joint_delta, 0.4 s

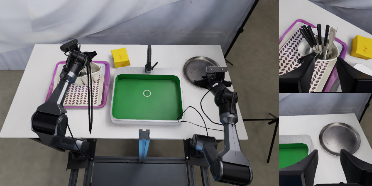R joints -4 53 -42 8 33 -10, 285 -339 263, 79 -7 -61, -8 -100 1, 39. L joints -15 86 -78 24 55 -49, 398 289 275, 60 23 -77, 46 -89 9, 40. Camera -170 3 974, 47 -1 -88, -2 -100 0

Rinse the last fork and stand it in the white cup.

R500500500500500500501 L547437563411455641501
